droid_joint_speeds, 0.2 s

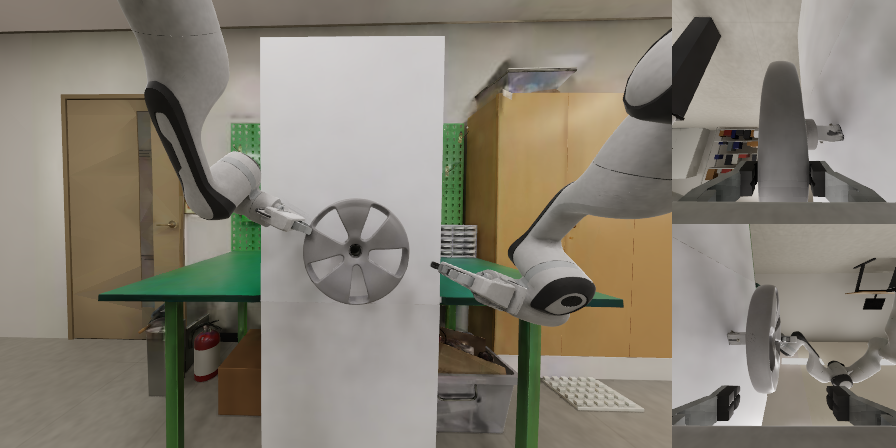R joints -26 66 10 -82 81 69 81, 627 -223 130, 4 93 36, -100 3 1, 77. L joints 3 38 2 -92 -70 102 -6, 675 127 226, 1 -91 -41, 100 1 1, 43. Camera 119 45 254, 100 1 -2, 1 -100 1

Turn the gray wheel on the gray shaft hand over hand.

[-0.02, -0.05, 0.00, -0.06, -0.01, -0.01, -0.01, 0.00, -0.19, -0.18, 0.09, -0.04, 0.28, 0.23, -0.25, 0.50]
